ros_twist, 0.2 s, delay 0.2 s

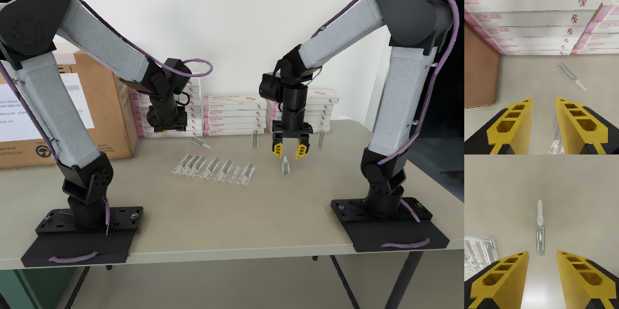R 202 -152 55, 0 0 -100, -17 -99 0, 40. L 310 180 93, 67 3 -74, 6 -100 0, 32. Camera -454 42 411, 88 -5 -47, -5 -100 0

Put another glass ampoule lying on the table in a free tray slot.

right_twist: {linear: {x: 0.000, y: -0.003, z: -0.003}, angular: {x: 0.00, y: 0.00, z: 0.00}}
right_gripper: {position: 0.040}
left_twist: {linear: {x: -0.002, y: 0.000, z: 0.001}, angular: {x: 0.00, y: 0.00, z: 0.01}}
left_gripper: {position: 0.032}
